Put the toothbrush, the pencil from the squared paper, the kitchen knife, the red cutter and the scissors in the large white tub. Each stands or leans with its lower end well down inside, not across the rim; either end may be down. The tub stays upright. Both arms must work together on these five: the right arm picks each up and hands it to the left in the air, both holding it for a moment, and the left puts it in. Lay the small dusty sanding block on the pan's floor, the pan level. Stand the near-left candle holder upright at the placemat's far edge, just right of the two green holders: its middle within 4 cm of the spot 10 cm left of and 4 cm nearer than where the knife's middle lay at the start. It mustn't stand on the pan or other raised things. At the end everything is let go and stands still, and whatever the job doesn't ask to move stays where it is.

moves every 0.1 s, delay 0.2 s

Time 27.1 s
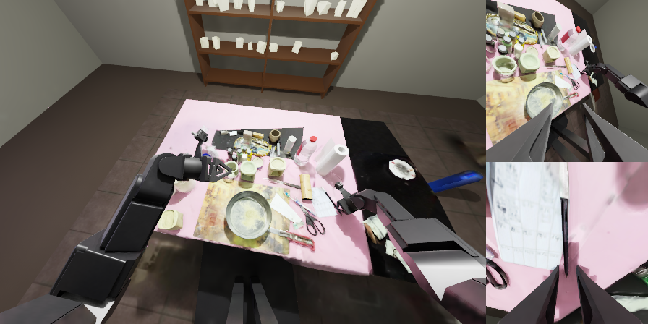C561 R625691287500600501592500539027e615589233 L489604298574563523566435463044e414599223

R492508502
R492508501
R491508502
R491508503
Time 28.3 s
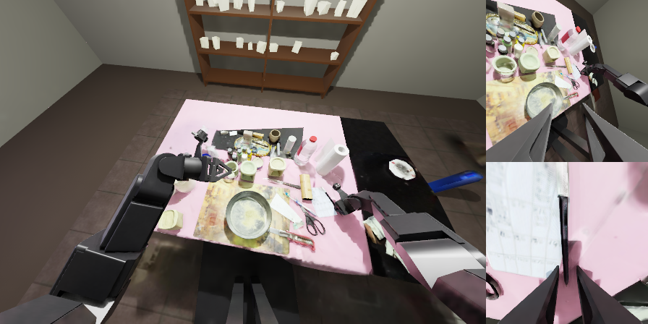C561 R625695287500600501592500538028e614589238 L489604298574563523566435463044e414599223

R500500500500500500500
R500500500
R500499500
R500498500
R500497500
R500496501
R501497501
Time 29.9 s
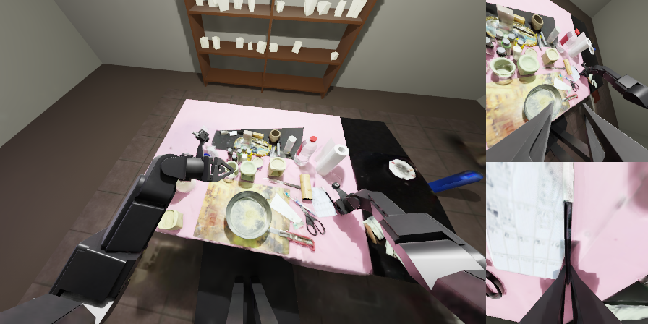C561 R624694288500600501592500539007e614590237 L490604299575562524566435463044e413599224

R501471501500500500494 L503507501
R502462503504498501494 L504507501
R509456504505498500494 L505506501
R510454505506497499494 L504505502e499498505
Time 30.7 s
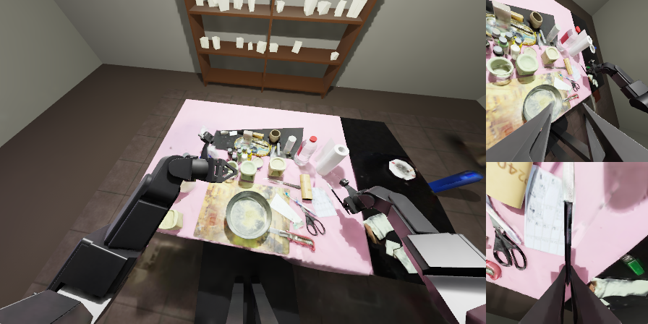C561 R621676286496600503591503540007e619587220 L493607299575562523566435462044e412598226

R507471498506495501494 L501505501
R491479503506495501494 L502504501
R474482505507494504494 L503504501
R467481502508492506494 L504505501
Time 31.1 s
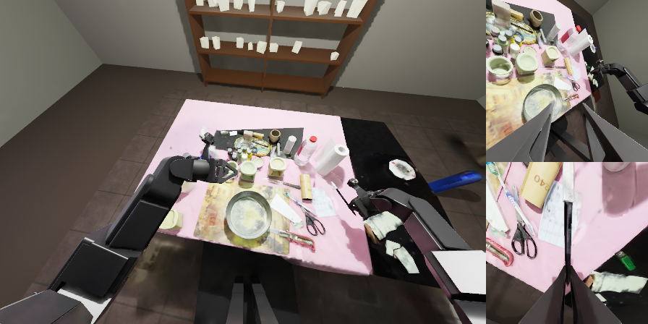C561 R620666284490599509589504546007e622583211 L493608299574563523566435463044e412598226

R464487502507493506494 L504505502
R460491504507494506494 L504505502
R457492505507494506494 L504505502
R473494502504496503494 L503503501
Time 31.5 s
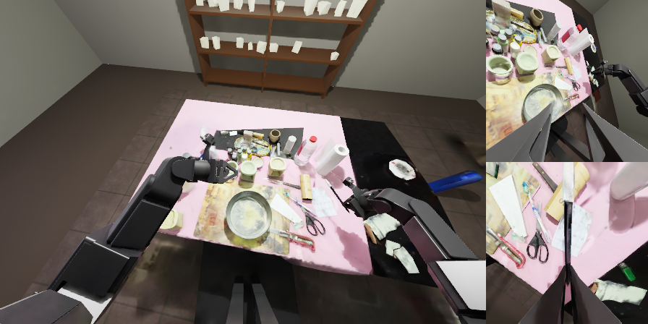C561 R609661285483597517584505554006e622583207 L493610299574563523567435463044e412598227

R474496501504496503494 L504503501
R469495502505495503494 L505504502
R459495501505493505494 L506504502
R471496500504495504494 L505503501
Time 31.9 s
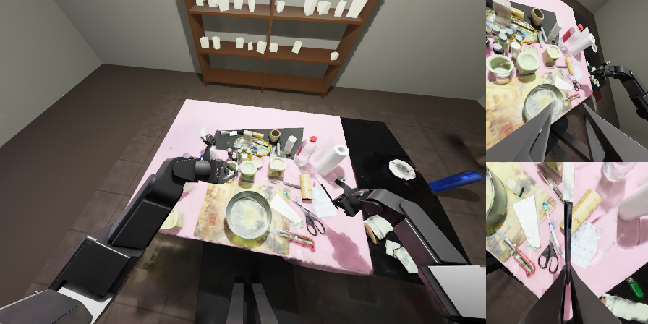C561 R598659287476594523581506558006e618586205 L493611299574564523567436463044e412598227

R475496501504495502494 L507502501
R469495501505494503494 L507503501
R458494502506494506494 L508504501
R472496499504496503494 L507502501
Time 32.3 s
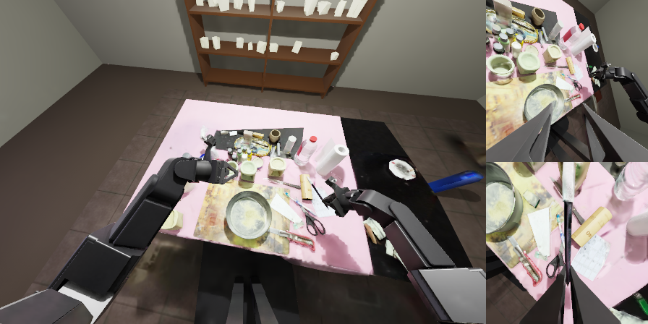C561 R586657288470591527577507563006e615588204 L494612300573564523567436463044e412598227

R474496499503495502494 L508502501
R468495501505494504494 L508503501
R458493503506494506494 L509503501
R472495502504496503494 L507502501
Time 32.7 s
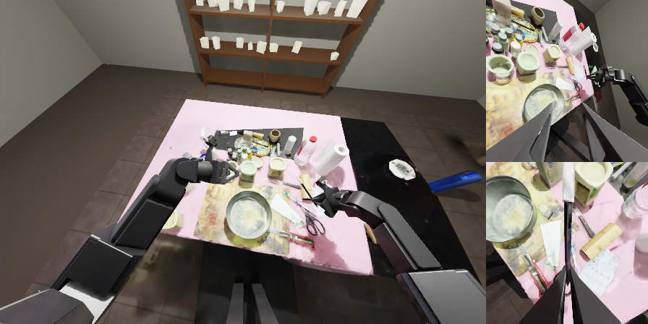C561 R575656288464588530573507568006e612591203 L494613300573564523567436463044e413598227

R474494503505495503494 L507502502
R469493504506494503494 L508503502
R459492504506494505494 L508503502
R471492505505496504494 L508502501
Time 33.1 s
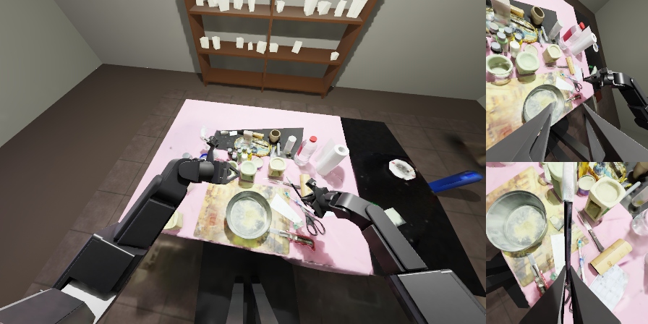C561 R563656288457584533568506573006e608594203 L495613300573564523567436463044e413599227

R474492506505496503494 L507502501
R470492507506495503494 L508503501
R458490507507493506494 L509503501
R471492505505495504494 L508502501
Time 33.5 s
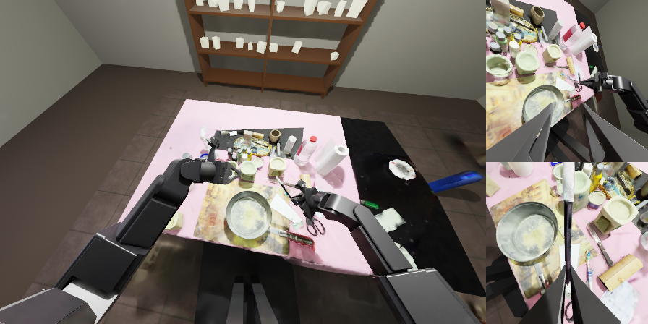C561 R554655288452581535565506576006e604596203 L496614300573564523567436463044e414599228

R476493505505496503494 L507502501500501499500
R470492506507495503494 L507502502
R459490506507494505494 L508503502
R471491505505496504494 L508502501
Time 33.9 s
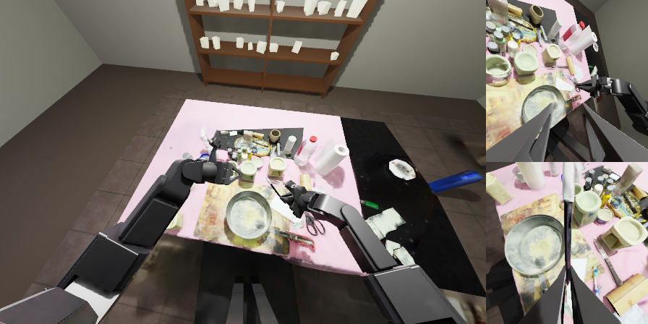C561 R540653290444574537559504581006e599599205 L497615300573564523567436463044e415599228

R477486508505496504494 L508502501
R476482510506495504494 L508503501
R470478513508494504494 L509503501
R476482509506495503494 L508502501
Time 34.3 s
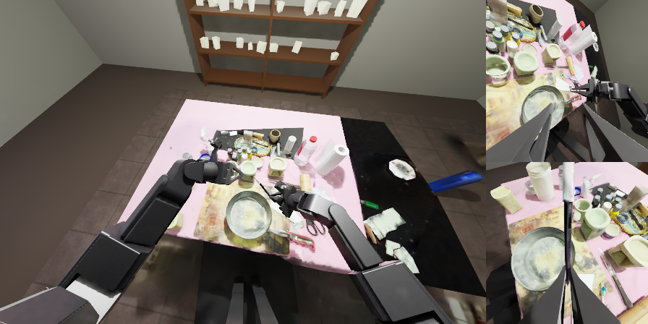C561 R529651291438569538554503584006e595601207 L497616301574564523567436463044e415599228

R488488505503498502494 L513506503
R495492504 L516509504
R496492504 L518510503
R496492504 L515509503
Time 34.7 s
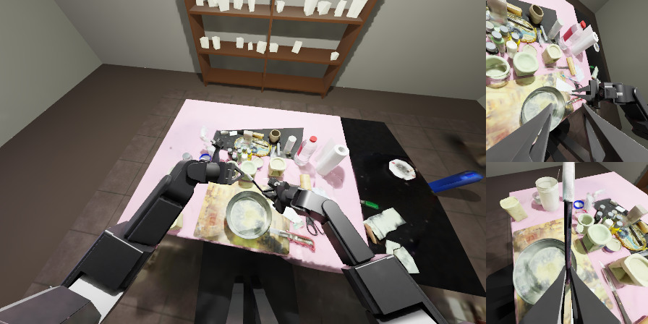C561 R522646293434564538550500586006e593603210 L499618301573564523567436462044e416600229

R496492504 L513507503
R496492505 L512506502
R495492505 L512505502
R496491505 L512505502
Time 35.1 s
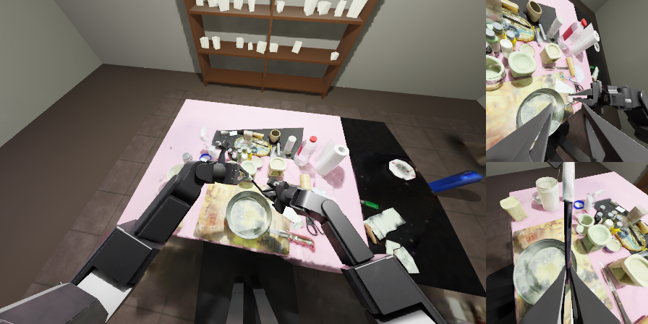C561 R522646293434565538550500586006e592603210 L503621302573564523567436463044e419601230

R496491504 L512504502
R496492504 L511503501
R496493504 L508502501500501499460
R497493504 L507501501500501499460
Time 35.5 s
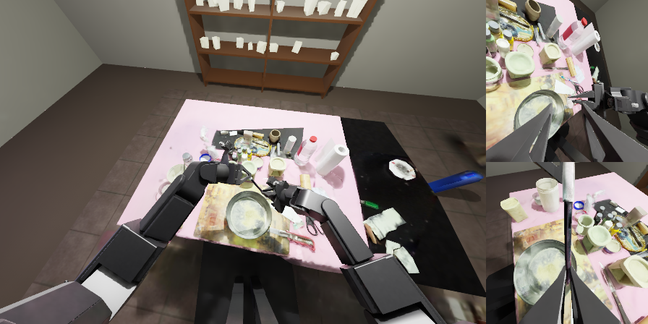C561 R521645293434565538550500586006e592603210 L505623303574564523567436463044e421602231

R497493504 L506500501500500499472
R497493504 L505500501499499499492
R497494503 L505500500499499499494
R497494503 L505500500499500499494
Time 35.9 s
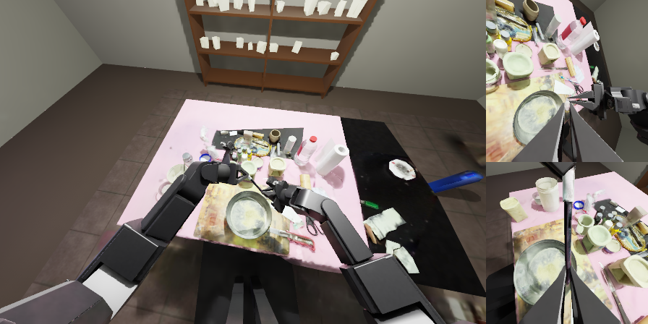C561 R521645293434565538550500586007e592603211 L506623303574563522566436461007e421602231

R497494503 L505500500500500499494
R497494503 L505501500
R497495501 L504501498
R497496500 L504502498
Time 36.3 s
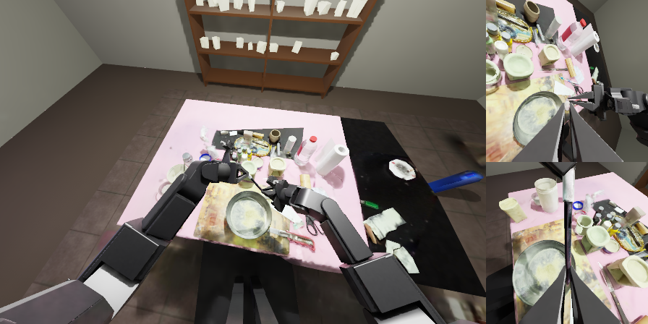C561 R522645294434565539551500586007e592603211 L506622304574563523567436462007e422602232

R497496500 L504502498
R497496500 L504502498
R497496500 L504502498
R497496500 L504502498
R497496500 L504502498
R497496500501499500520 L503502498
R497496500501499500520 L503502498
R498497499501499500516 L503502498
R504507497 L501500498
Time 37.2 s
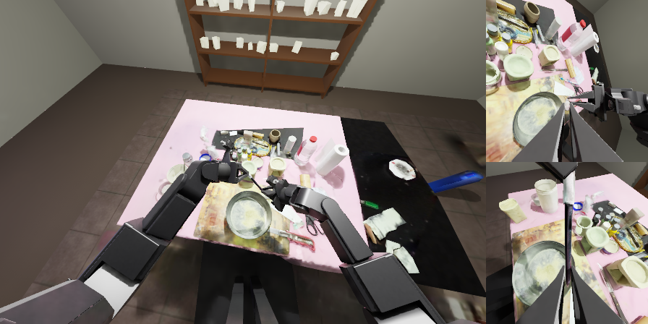C561 R521643295434564539550499587016e592603211 L506622304574563523566436462007e422602232

R505509496
R505508497
R504506497
R513498492 L489494503501499503494
R523491487 L478489507502497506494
R534490488497501496500 L468485511505496507494
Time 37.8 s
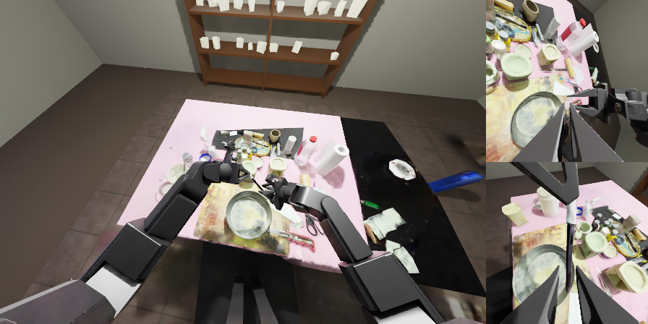C561 R520642295433563539550499587025e592603211 L507623304574563523567436463007e422602232

R541493494497501492500 L459488512506495509494
R536494498498501493500 L455493511506494509494
R535500497496502492500 L460492509505495508494
R536506497495502491500 L460493508505496508494
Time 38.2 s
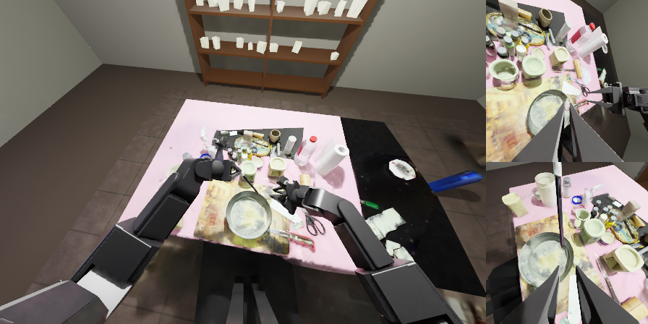C561 R532641291438569536551501586025e599600208 L497621306567569529574443464007e418600231

R537507498495502491500 L459493508505496508494
R540510499494502490500 L457494508505495509494
R540512498494502490500 L459493507505495509494
R541513499493502490500 L460493508504495508494
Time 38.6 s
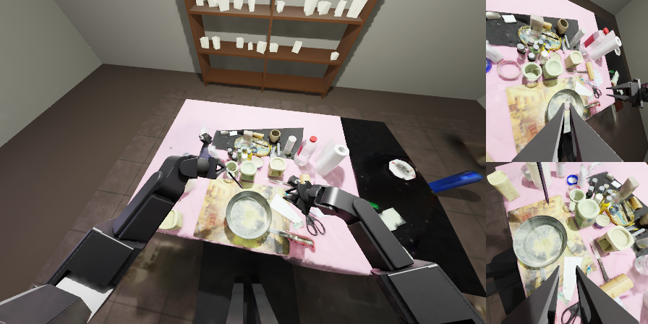C561 R545643289448579532553501585025e606596207 L483620309557574536582453466007e410596229

R540513499493503490500 L459492508504495508494
R541514501494503490500 L458492509505495509494
R540513503494503490500 L458492508505495509494
R540516503493503489500 L458492508505495509494e484487491
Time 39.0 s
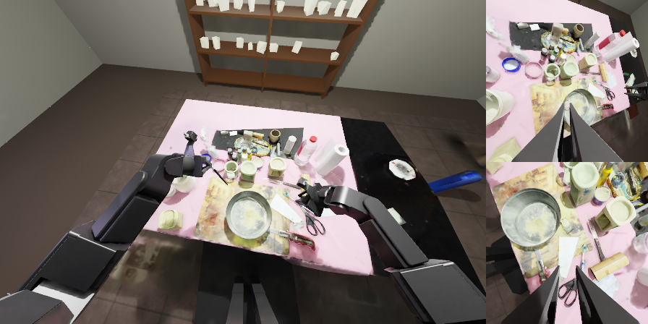C561 R559649287460588524555502583025e611592208 L470619312547578542588464469007e403592227

R537519502494503489500 L458492508505495509494e485487491
R534520501494503490500 L461492507504496508494
R532524498492502489500 L459492508504496509494
R530527499492502488500 L456492509505495509494
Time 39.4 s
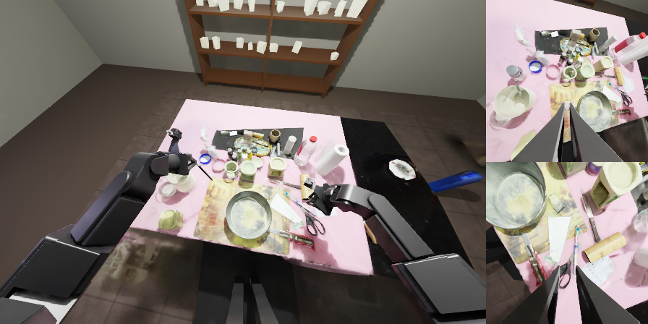C561 R572656287473595518559502581025e614590211 L456618314535580549593475473007e398588224

R527526499494502490500 L459494508504495508494
R517517499496502494500 L470498505501496506494
R512515498496502495500 L475497505501497506494
R510515501497501494500 L476496505502497505494
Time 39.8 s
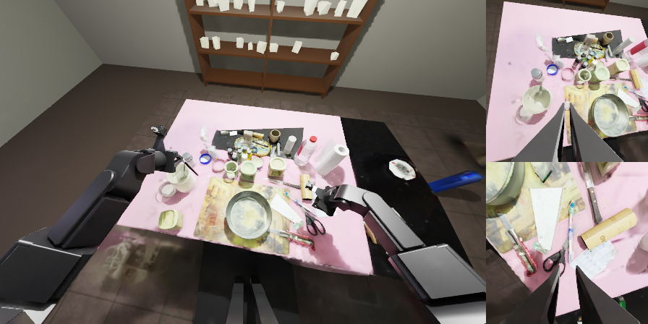C561 R582665286487599509561501579025e615590215 L443616317525580555596485477007e393583222

R509515502497501495500 L473496506502497505494
R504513500497501497500 L475497504501497505494
R503511500498501497500 L479497504501497505494
R502509501498501498500 L482496503501498504494
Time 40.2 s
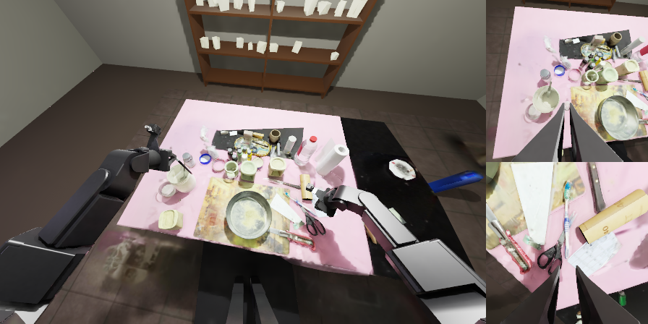C561 R587671285494600505562500578025e614591217 L437616318520580557597490479007e391582221

R501508502498500499500 L483497503501498503494
R501507503499500498500 L482497503501498503494
R503507502499501498500 L483497503501498503494
R500507500498501499500 L483496503501498504494
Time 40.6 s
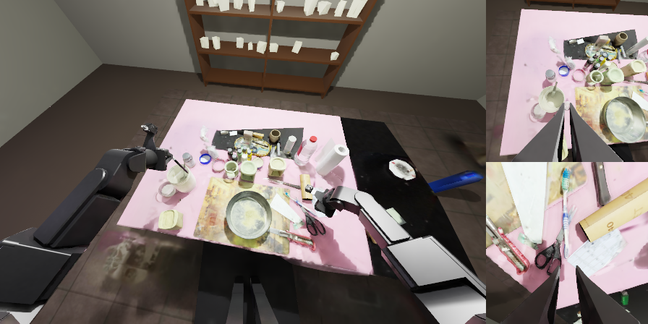C561 R589674284497600502563500578025e613592219 L434616319517579558598493481007e390580221

R500505502 L486496502501498503494
R499502503 L489497501
R499500503 L490497501
R499500503 L491497502
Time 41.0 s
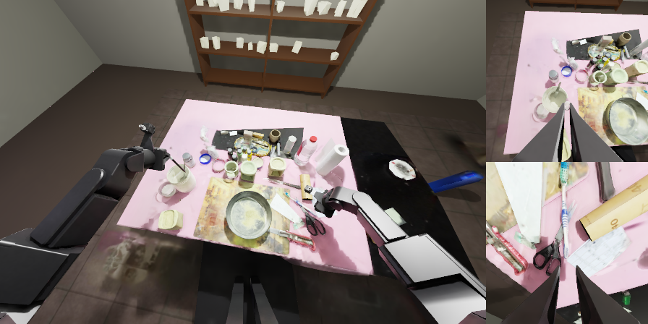C561 R590676284499600500563501577025e613592220 L432616319515579559598495481007e389580221

R498500503 L491496502
R498500503 L491496502
R498500502 L492497502
L496499501
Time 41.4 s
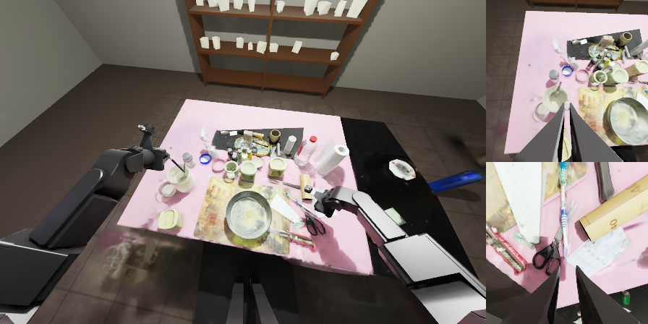C561 R589676284499600500563500577025e613592220 L431616319515579559598495482007e389580221

L498499501
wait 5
R501508498500499499500 L492502496501500500494
R503516496500498499500 L483504492502500499494
R502525492499497500500 L473510484502500499494
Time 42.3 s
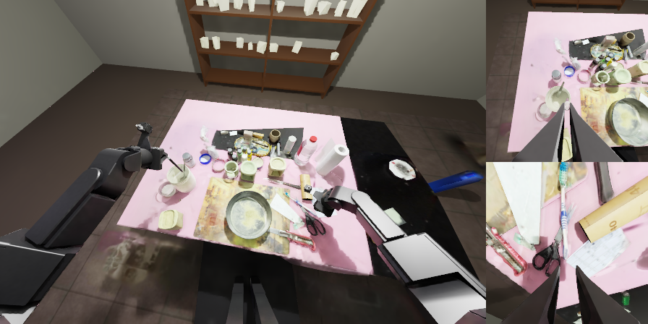C561 R589677285499600501563500578025e612592221 L429615320514578560598497482007e388578220

R505529491499497499500 L468513482503499499494
R504520493 L477511486
R502517495 L486521491
R501519499 L493528496501501498494
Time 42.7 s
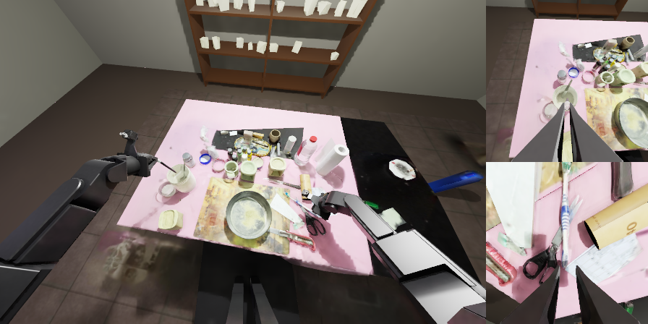C561 R590686283500600502560499580025e611593224 L419618315514575565598496483007e385573212

R500515499 L494527494
R500509496 L498534494497498499494
R502506498 L507536499
R501504499 L510534499
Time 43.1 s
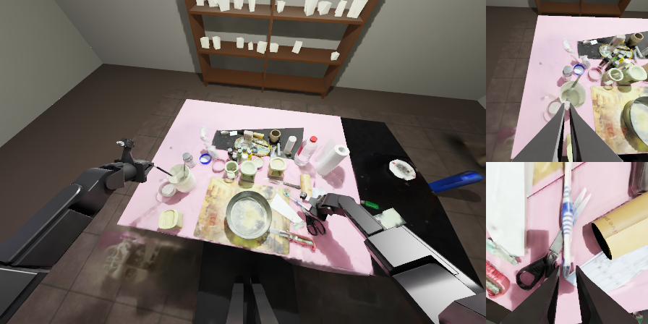C561 R590692283500600501560499580025e609595227 L413624314514574566599497483007e384572210

R500504500 L511534500
R500505500 L510536503
R500505499 L510532501
R500502498499500500475 L511534500
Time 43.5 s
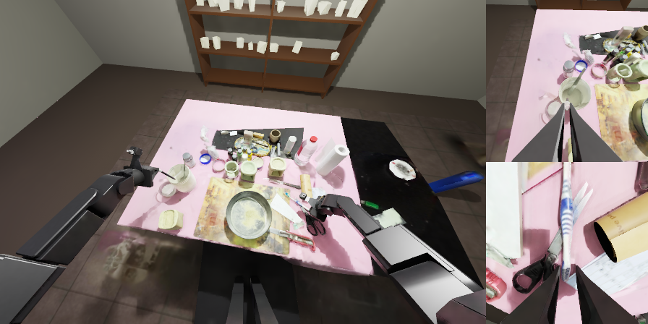C561 R591694283500600501560499580025e608595228 L413636315513574566599497483007e387576212

R500500498499500500475 L512536503
R500500500500500501488 L512531502
R500500500500500501489 L512524498498500498494
R501499499500501500489 L510517500
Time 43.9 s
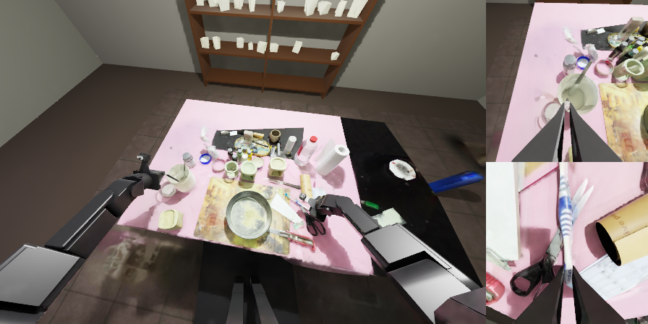C561 R591695283500600501560499580012e608595228 L414648316513574566599497484007e390581215

R501490499 L512516502
R500482499 L514516502
R498469502 L514512500
R503461502 L513507499
